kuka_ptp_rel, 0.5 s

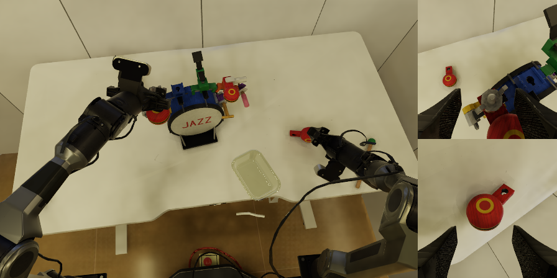R joints -26 97 -33 -70 -30 -100, 358 -362 62, 74 18 -65, 26 81 52, 66. L joints -31 94 -78 19 30 -25, 432 99 244, 71 -25 -65, -33 -95 0, 62. Camera -7 -15 868, 43 -3 -90, -7 -100 -1

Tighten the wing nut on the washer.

L: PTP_REL {A1 -8.69, A2 6.43, A3 -7.56, A4 20.89, A5 18.85, A6 -34.26}
L: GRIP(62.3)
